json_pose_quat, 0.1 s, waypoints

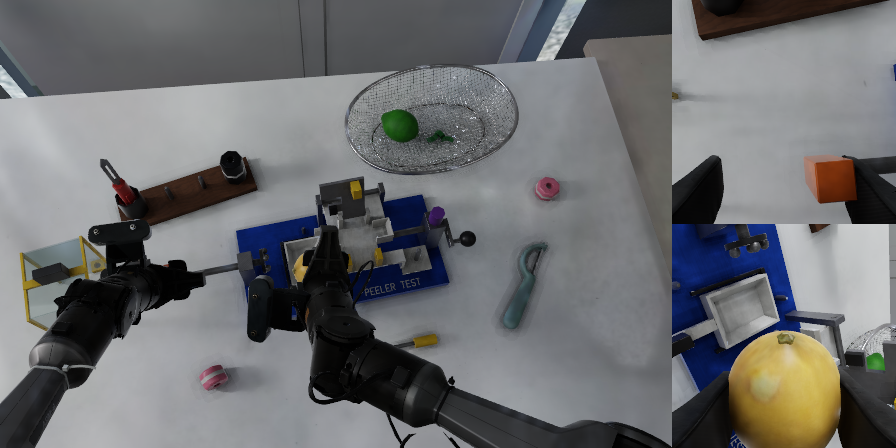R 335 14 175, 65 8 -76, 76 -13 64, 51. L 371 253 99, 47 2 -88, 5 -100 0, 66. Camera 84 9 893, 41 -3 -91, -7 -100 0
{"right": {"position": [0.335, 0.014, 0.175], "rotation": [0.201, 0.695, 0.629, 0.285], "gripper": 0.051}, "left": {"position": [0.371, 0.253, 0.099], "rotation": [0.006, -0.970, -0.024, -0.241], "gripper": 0.066}}

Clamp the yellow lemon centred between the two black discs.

{"right": {"position": [0.346, 0.043, 0.155], "rotation": [0.226, 0.628, 0.692, 0.274], "gripper": 0.045}, "left": {"position": [0.371, 0.254, 0.099], "rotation": [0.009, -0.970, -0.021, -0.242], "gripper": 0.065}}
